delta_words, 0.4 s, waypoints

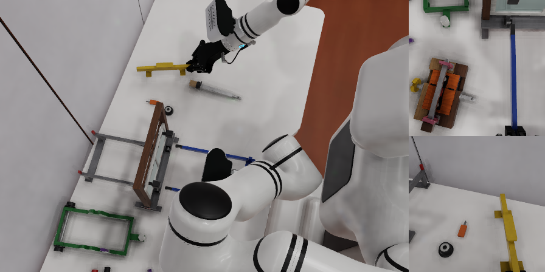R -35 894 554, -67 74 -4, -5 1 100, 8. L 57 877 194, -21 98 4, 20 0 98, 6. Camera 949, 0 93 37, 100 0 0

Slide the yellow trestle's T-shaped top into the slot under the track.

R right 59 up 19 near 39 tipaway 1 ccw 28 tipright 1 close 8 L right 0 tipaway 0 close 6
